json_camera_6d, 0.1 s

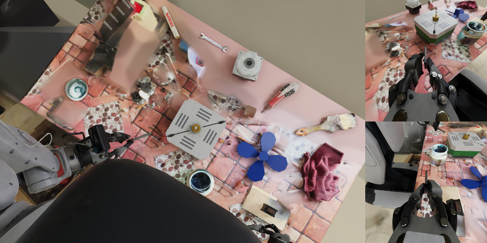R 175 295 976, -83 -38 41, 46 -88 13, 7. L -155 57 1014, 87 -29 39, 37 92 -14, 7. Camera 1078, 0 -15 -99
{"right": {"position": [0.175, 0.295, 0.976], "rotation": [-0.305, -0.298, -0.905, 0.465, -0.876, 0.131], "gripper": 0.007}, "left": {"position": [-0.155, 0.057, 1.014], "rotation": [0.319, -0.267, -0.910, 0.371, 0.918, -0.139], "gripper": 0.007}}

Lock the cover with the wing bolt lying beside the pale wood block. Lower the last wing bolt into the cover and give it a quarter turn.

{"right": {"position": [0.172, 0.290, 0.972], "rotation": [-0.345, -0.295, -0.891, 0.443, -0.888, 0.123], "gripper": 0.000}, "left": {"position": [-0.154, 0.057, 1.013], "rotation": [0.319, -0.265, -0.910, 0.370, 0.919, -0.138], "gripper": 0.000}}
